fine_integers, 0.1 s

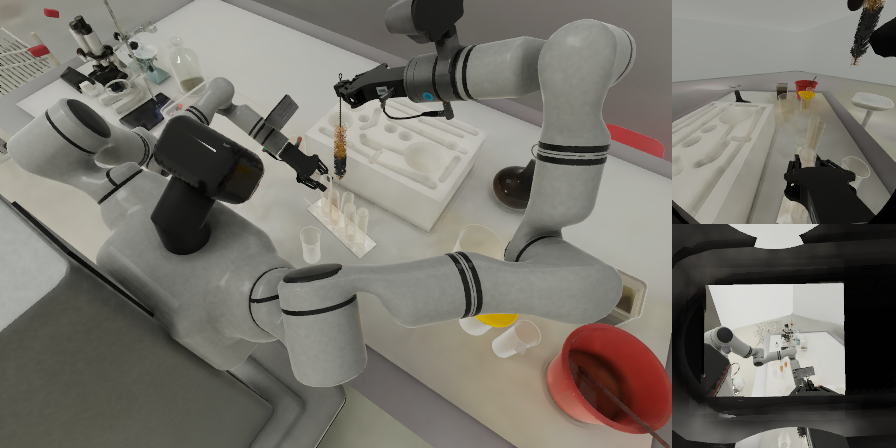R 303 -47 548, 7 86 -50, 100 -8 0, 3. L 380 56 170, 15 -83 -54, -99 -17 -1, 30. Camera -94 -313 902, 44 31 -84, 57 -82 0
30340,-4734,54814,-16525,-15339,-9602,322,38045,5637,16987,17688,-15072,9784,2974

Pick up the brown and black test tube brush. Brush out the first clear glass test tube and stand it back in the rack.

30340,-4739,54803,-16519,-15332,-9606,0,38040,5627,16729,17829,-15032,9728,4216
